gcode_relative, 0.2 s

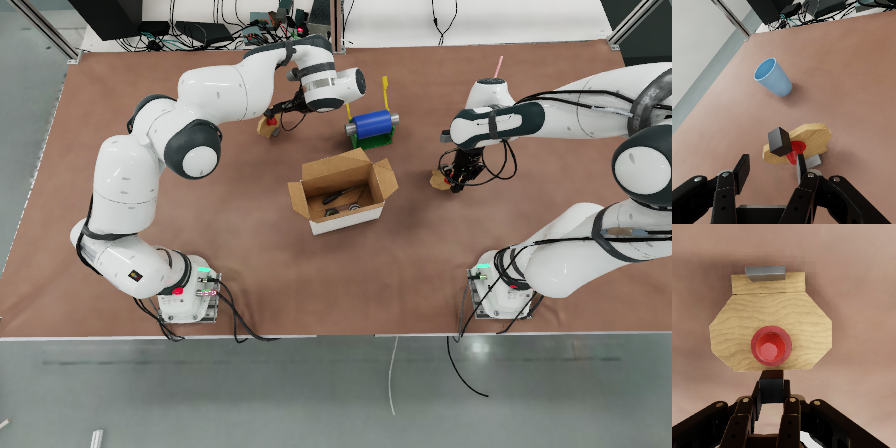R 278 -398 88, -43 -2 -90, 13 -99 -4, 25. L 551 213 156, 22 77 -60, 57 -60 -56, 56. Camera -151 9 1051, 30 1 -95, -1 -100 -1

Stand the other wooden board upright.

T1 G91 G1 X3.3 Y1.1 Z10.6 A-1.0 B7.4 C-0.5 S0.0
T2 G91 G1 X0.0 Y0.0 Z0.0 A0.0 B0.0 C0.0 S56.2
